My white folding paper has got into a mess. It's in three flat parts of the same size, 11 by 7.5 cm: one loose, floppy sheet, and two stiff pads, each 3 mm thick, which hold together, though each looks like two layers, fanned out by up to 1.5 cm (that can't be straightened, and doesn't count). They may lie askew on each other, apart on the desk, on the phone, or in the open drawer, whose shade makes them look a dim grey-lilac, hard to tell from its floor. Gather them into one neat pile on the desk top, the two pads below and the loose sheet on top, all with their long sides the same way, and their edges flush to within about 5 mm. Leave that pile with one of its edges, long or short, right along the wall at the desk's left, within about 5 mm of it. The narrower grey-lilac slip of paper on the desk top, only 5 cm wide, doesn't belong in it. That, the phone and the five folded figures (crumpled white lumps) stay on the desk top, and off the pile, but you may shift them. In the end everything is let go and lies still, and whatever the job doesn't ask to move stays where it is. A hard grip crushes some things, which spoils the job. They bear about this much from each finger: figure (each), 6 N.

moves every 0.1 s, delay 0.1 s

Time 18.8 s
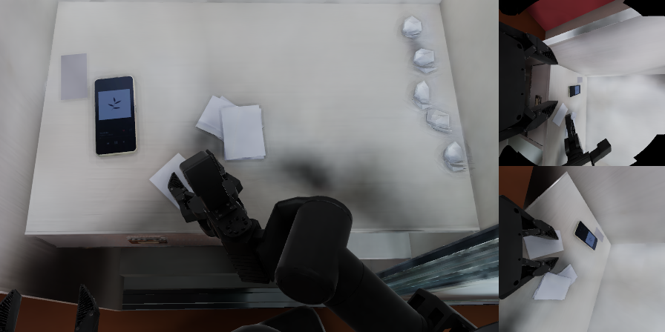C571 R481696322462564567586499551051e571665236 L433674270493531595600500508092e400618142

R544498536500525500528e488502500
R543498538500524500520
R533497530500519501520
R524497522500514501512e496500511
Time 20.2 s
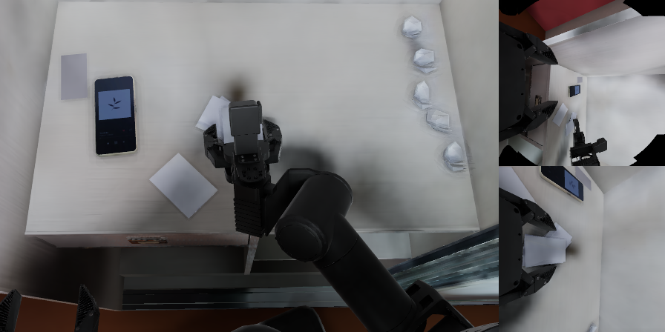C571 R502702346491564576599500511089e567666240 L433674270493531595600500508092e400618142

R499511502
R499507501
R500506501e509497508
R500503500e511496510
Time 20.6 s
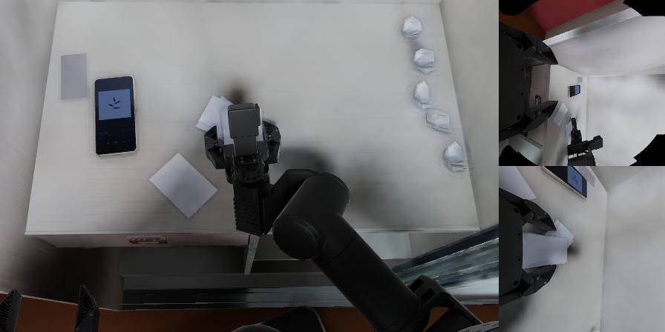C571 R502706347491564576599500511089e569665243 L433674270493531595600500508092e400618142

R501500501
R499499500500499500472
R500500500500500500472
R500500499500500500478
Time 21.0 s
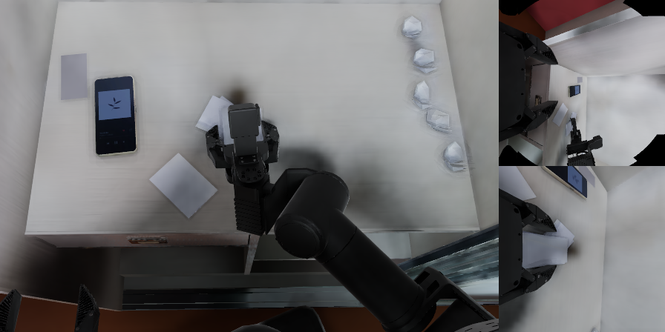C571 R502707347491564576599500512079e571664245 L433674270493531595600500508092e400618142

R500500499499500500488
R500500499499500500488
R500500500500500500488
hold
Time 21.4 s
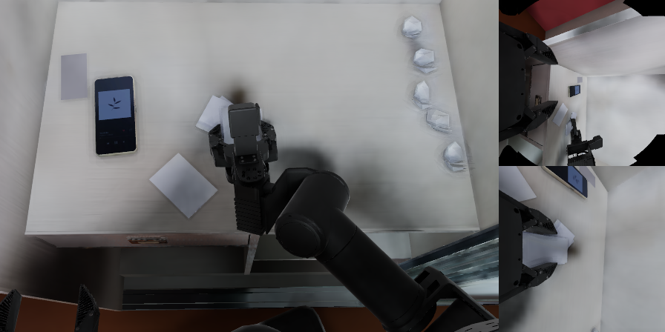C571 R502707347491564576599500512074e571664245 L433674270493531595600500508092e400618142

hold
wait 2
R499496499
R499492499
R491476498498498502490
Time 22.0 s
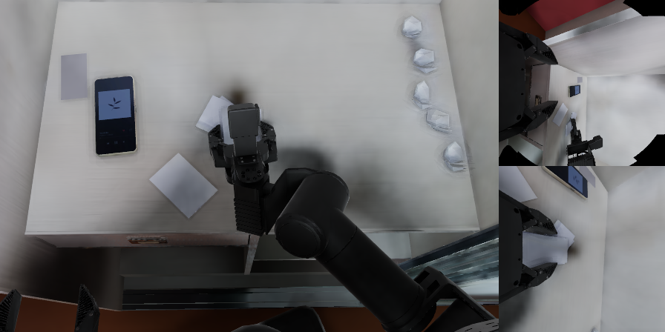C571 R502706346491564576599500512074e571664246 L433674270493531595600500508092e400618142

R484462497496496503490
R462460499492492507490e480498530
R444469497487489509490e469495540
R440480493490482506490
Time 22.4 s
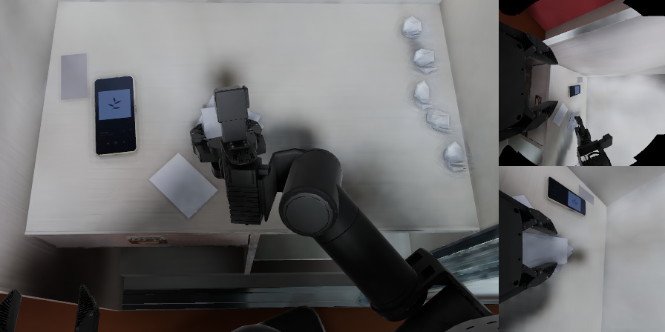C571 R491696342480573566597508521074e567664252 L433674270493531595600500508092e400618142

R442489488494477504490
R452498481498473501490
R459500479502472500490e511484532
R468502478505472498490e517483530
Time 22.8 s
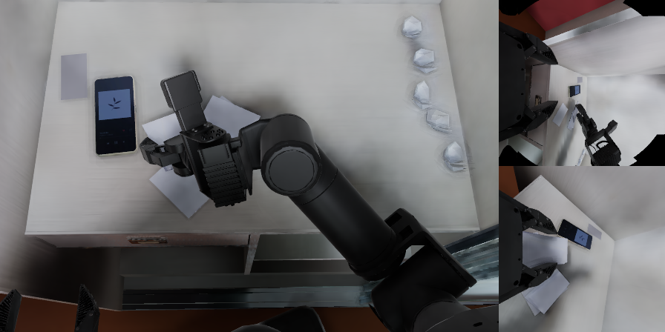C571 R468693335456576548584517552074e561660265 L433674270493531595600500508092e400618142

R470503477507472498490
R472503476507472499490
R473503475507472500490
R475503476508472501490
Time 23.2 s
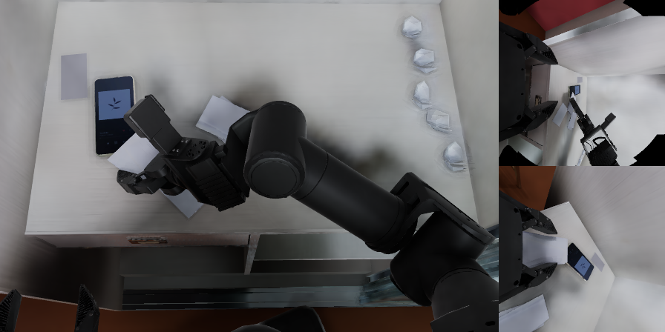C571 R455695324439573532556511582074e566653275 L433674270493531595600500508092e400618142

R476503475508472502490
R478504475508473503490
R478505475507473504490
R484506479505478503490
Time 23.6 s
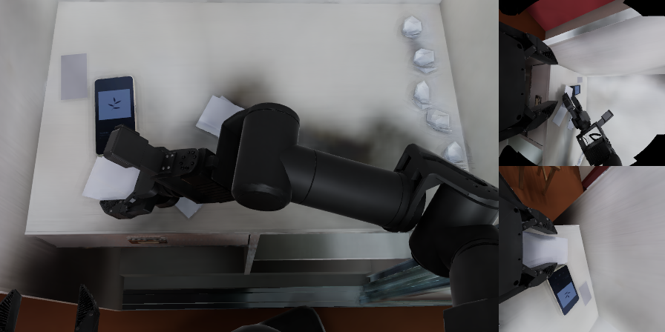C571 R445695314427567514524505597074e570646283 L433674270493531595600500508092e400618142

R489505486504483502490
R495502494503491501490
hold
R501500502
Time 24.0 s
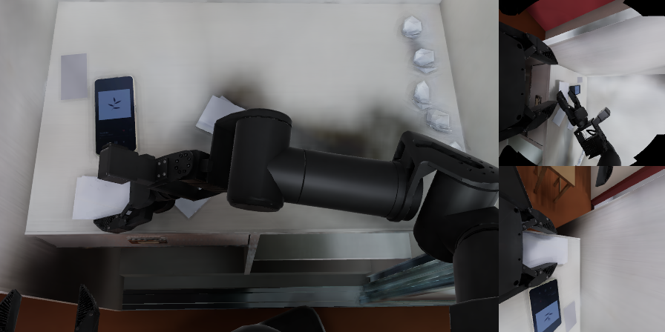C571 R439697307423564499499500600074e569643287 L433674270493531595600500508092e400618142

R500499502
R500499502
R501499502
hold
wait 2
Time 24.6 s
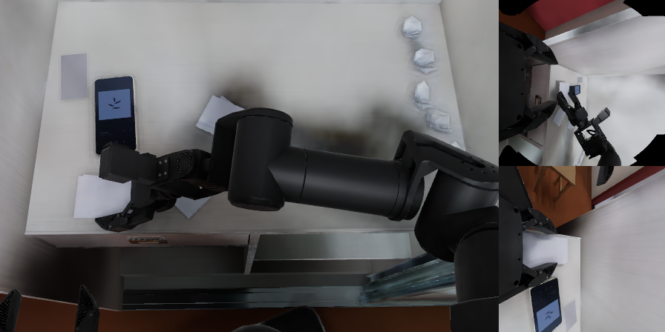C571 R440697307423564499499500600074e570642287 L433674270493531595600501508092e400618142

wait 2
R483504500
R467509500
R456512497
R455515498499499500490
R465515498
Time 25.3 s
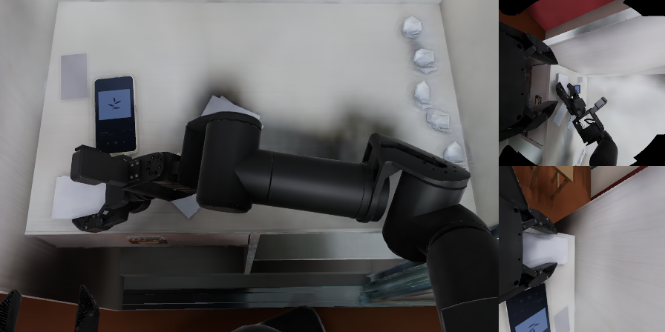C571 R427701308423564499499499600074e558644287 L433674270493531595600501508092e400618142

R475515499
R485513500
R489509498
R492505499
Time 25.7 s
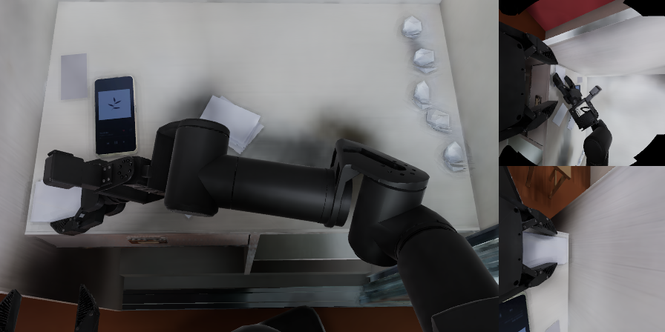C571 R418706307423564499498500600074e547646286 L433674270493531595600501508092e400618142

R494504499
R495503499
R496502499
R497501498500499500514
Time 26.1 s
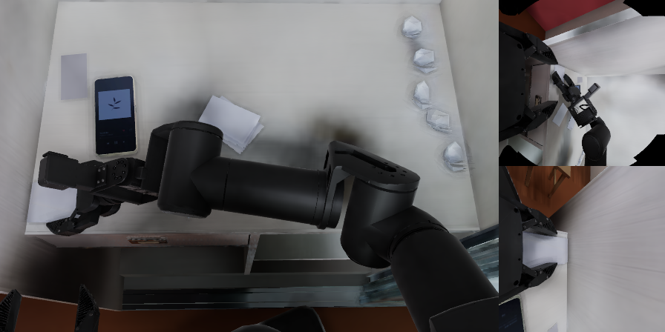C571 R416707307423564499498500600074e545646286 L433674270493531595600501508092e400618142

R497501499500499500514
R498501499500500500514
R499500499500500500507
hold
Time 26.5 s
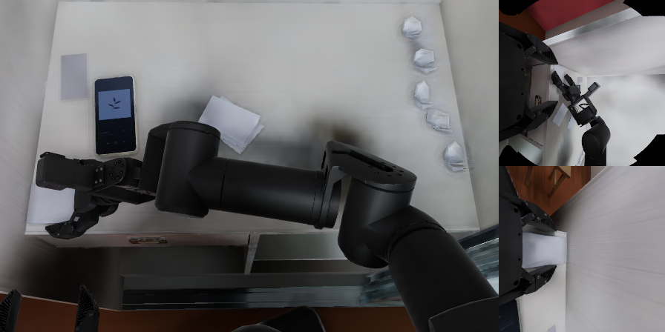C571 R415707307423564498498500600088e544646286 L433674270493531595600501508092e400618142

hold
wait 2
R500495499
R501489499
R506477502
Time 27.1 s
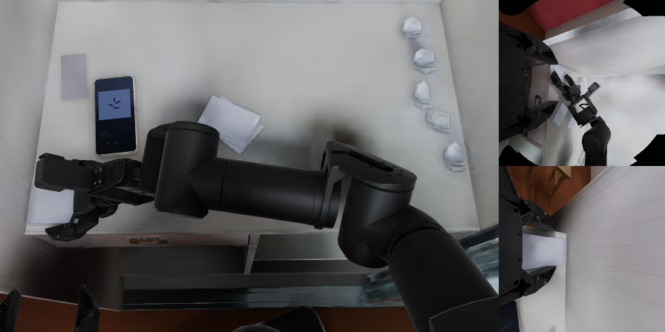C571 R415706306423564498497500600089e544645286 L433674270493531595600501508092e400618142

R512469504
R513471505
R512477504
R508489503
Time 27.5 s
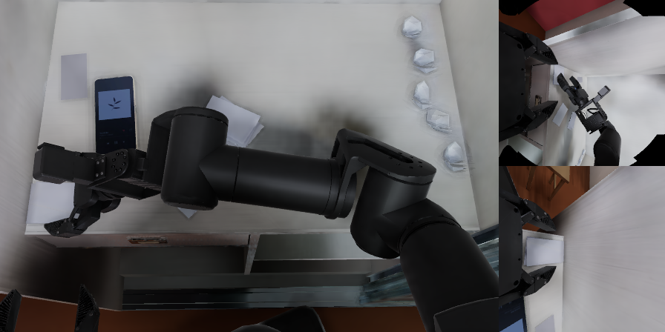C571 R419696306423564498497500600089e548643289 L433674270493531595600501508092e400618142

R503496503
R501500502
R501500502
R501500502
R501500502
R501500502
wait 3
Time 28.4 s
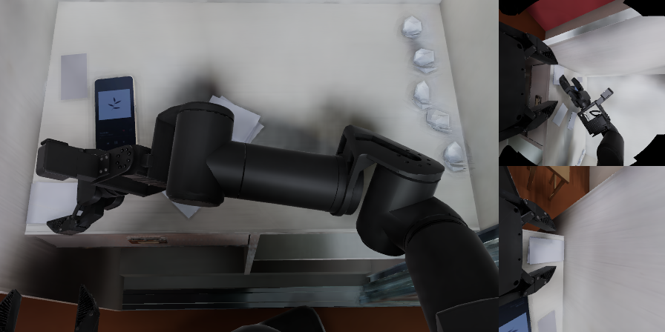C571 R420694307423564498497500600089e551643289 L433674270493531595600501508092e400618142

hold
R515499506500504498500
R529499512500508495500
R547499520499512492500
R557498523499514491500
R562498529499516490500
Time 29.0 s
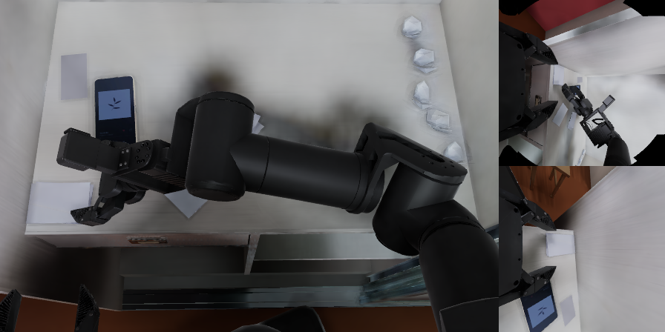C571 R434694313430571508511500599089e557643289 L433674270493531595600501508092e400618142

R562499528498516490500
R561499530497515490500
R561501532496515489500
R559501534496516489500e508499499
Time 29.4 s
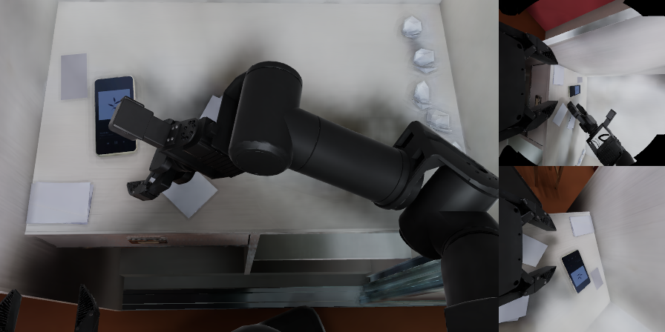C571 R460694325445581519532500595089e566643288 L433674270493531595600501507092e400618142

R558503535495516490500
R558505537494515490500
R559506538493515490500
R546504532494512492500
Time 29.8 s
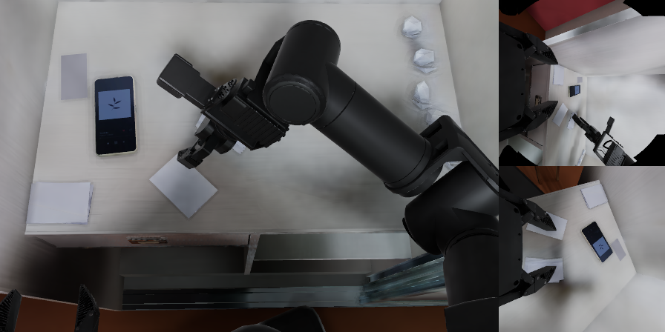C571 R484696339463590522552500586089e568641289 L433674270493531595600501507092e400618142

R538503529496510493500
R518502514498505496500
R507501505
R499501498
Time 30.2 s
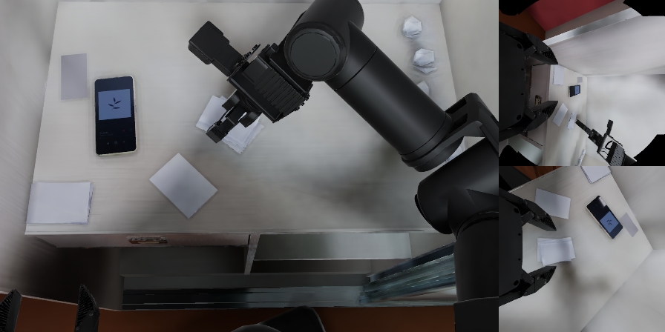C571 R496697348473594522561500579089e570635293 L433674270493531595600501507092e400618142

hold
R500502499
R500502499
hold
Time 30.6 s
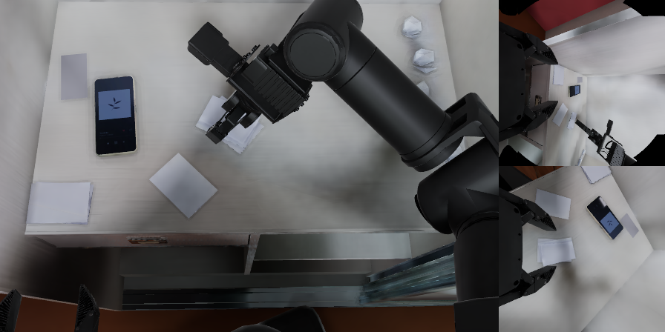C571 R496697348473594521561500579089e570635293 L433674270493531595600501507092e400618142

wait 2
R497513503
R495526505
R497526502
R499520501e504492505
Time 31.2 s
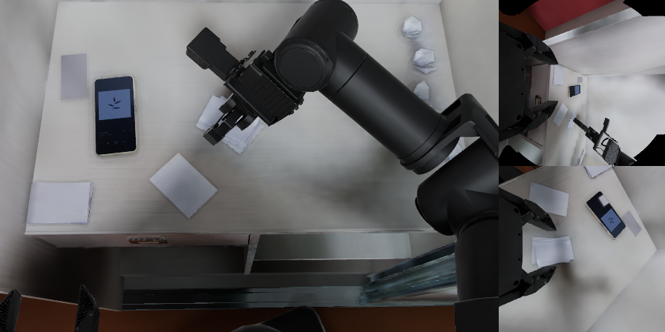C571 R495703349472594521561500579089e571634293 L433674270493531595600501507092e400618142

R499514501e505489506
R503510502
R501506501
R500505501
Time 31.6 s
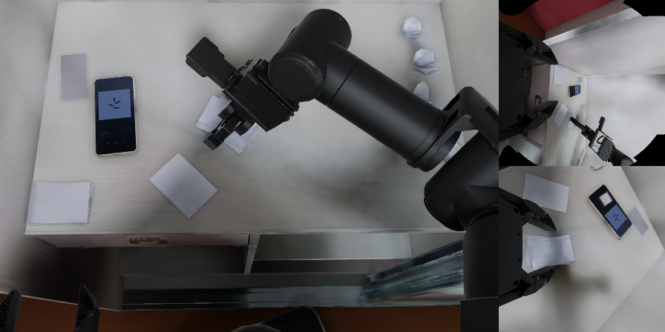C571 R494709349473594521561500579089e572632294 L433674270493531595600501507092e400618142

R500502501
Re503491505
R500500500500500500472e503491505
R503500503500500499472
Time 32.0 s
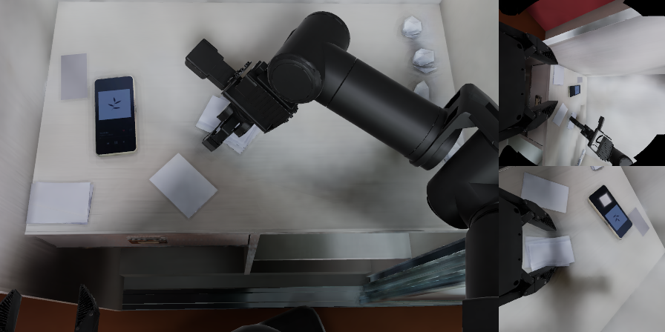C571 R494710349472594521561500579087e572631295 L433674270493531595600501507092e400618142

R501500501500500500478
R500501499500500500488
R500501498500500500488
R500501498500500500488
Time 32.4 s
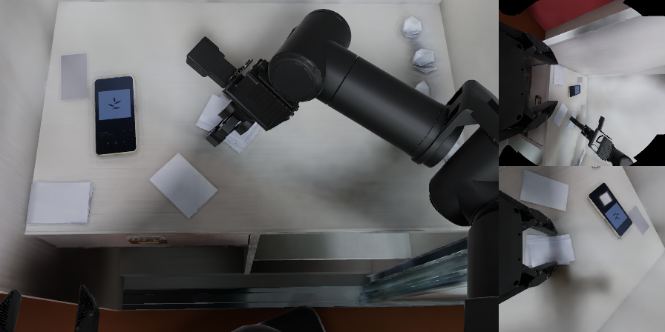C571 R494709350473594521561500579074e572630296 L433674270493531595600501507092e400618142

hold
hold
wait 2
R500497499
R500493498
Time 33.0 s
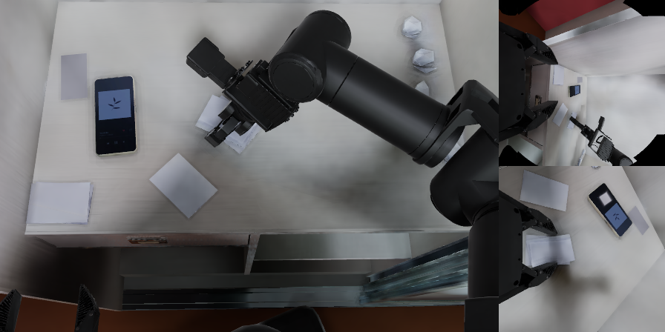C571 R494709349473594521561500579074e573630296 L433674270493531595600501507092e400618142

R489481492501496502490
R478470487503493504490
R462469477505488507490e504492504
R452474469506484509490e502494503
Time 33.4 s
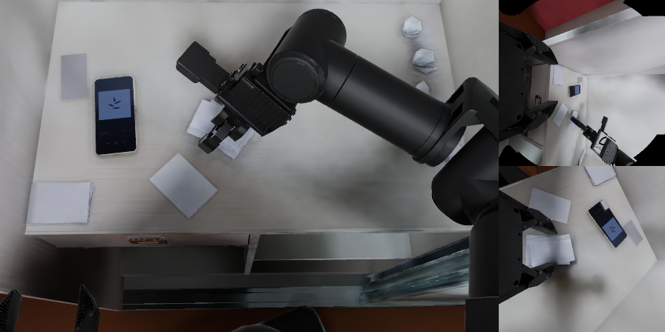C571 R488703344468593520555501584074e573630296 L433674270493531595600501507092e400618142

R448482463506482509490
R446486462505482510490
R443489459504481511490
R444490459503481511490
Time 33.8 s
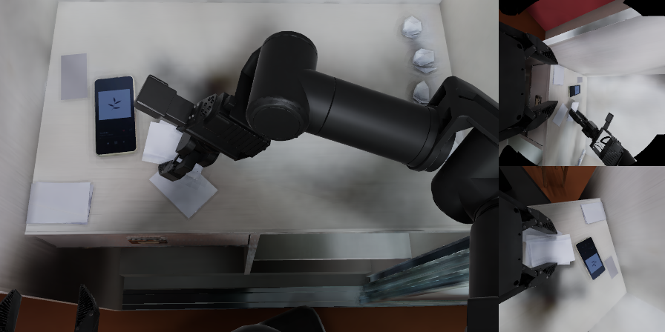C571 R468697329452586516532500595074e572630296 L433674270493531595600501507092e400618142

R444492459503481511490
R444493460503481511490
R455495466501485509490
R465495475500489507490
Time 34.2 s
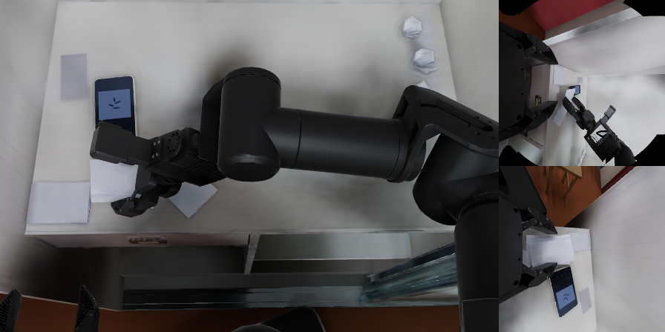C571 R446695312437577504506500600074e566631296 L433674270493531595600501507092e400618142

R482497491501495504490
R493497499e496504498
R498496503
R497496501
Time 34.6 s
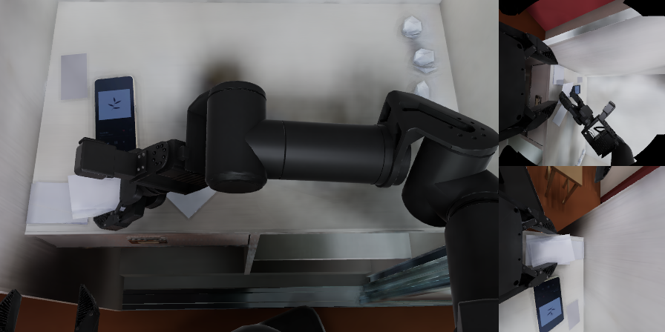C571 R440695307433575500499500600074e563633296 L433674270493531595600501507092e400618142

R497496501
R497496502
R498496502
R498497501
